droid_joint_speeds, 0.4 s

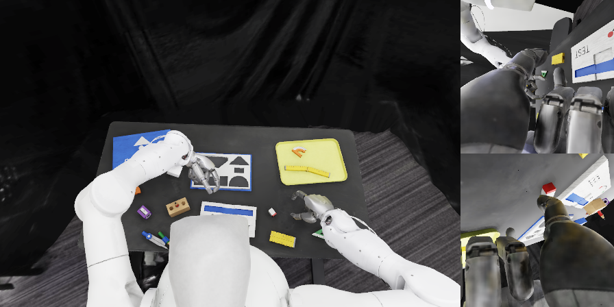R joints 48 -84 1 105 -85 -20 0, 355 -295 54, 9 48 -87, -98 20 1, 55, tips -51 -65 201, -50 -130 201, -22 -77 99, -3 -78 93, 16 -85 82. L joints 104 -18 -50 62 -29 54 21, 391 35 176, -90 -30 -32, 42 -36 -83, 21, tips -47 77 196, -47 105 194, -28 75 100, -8 77 94, 9 86 86. Camera 78 -28 1154, 43 -1 -90, -1 -100 0

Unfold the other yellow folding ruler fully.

[-0.07, -0.10, -0.07, 0.20, -0.06, -0.15, -0.13, 0.39, 0.000, 0.000, 0.000, 0.000, 0.000, 0.000, 0.000, 0.000, 0.000, 0.000, 0.000, 0.000, 0.000, 0.000, 0.000, 0.00, 0.00, 0.00, 0.00, 0.00, 0.00, 0.00, 0.76, 0.000, 0.000, 0.000, 0.000, 0.000, 0.000, 0.000, 0.000, 0.000, 0.000, 0.000, 0.000, 0.000, 0.000, 0.000]
